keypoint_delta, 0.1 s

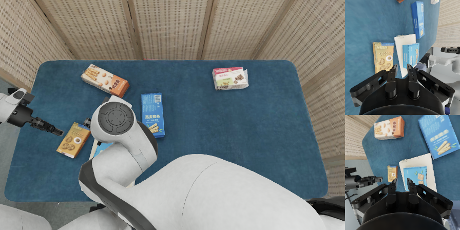R -235 654 179, -39 91 16, 84 42 -33, 30. L -445 738 203, 68 68 -26, 65 -73 -22, 30. Camera 873, 1 94 35, 100 -1 0

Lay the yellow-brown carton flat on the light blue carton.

R460522500498498503505501499 L482517510505489494503498499
